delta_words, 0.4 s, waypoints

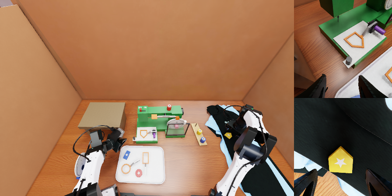R 581 784 412, 8 99 6, 57 0 -82, 61. L -180 714 347, 53 57 63, 77 -1 -64, 42. Camera 863, -2 71 70, 100 3 0

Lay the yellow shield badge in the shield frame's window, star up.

R left 3 away 5 tipaway 2 tipright 3 open 1 L up 1 away 1 tipaway 0
